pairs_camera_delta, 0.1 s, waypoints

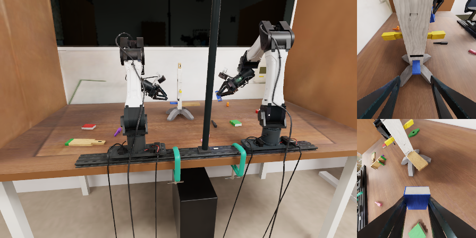R 225 -134 1021, -77 55 34, 41 1 91, 40. L -75 -124 1055, 85 45 29, 12 36 -92, 59. Camera 378, 0 -93 -36

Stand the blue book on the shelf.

R: position x=-27 y=-18 z=+1 rotation rx=+3.8 ry=-6.2 rz=+3.1 grip=-11 | L: position x=+0 y=+0 z=+0 rotation rx=+0.1 ry=+0.0 rz=-0.4
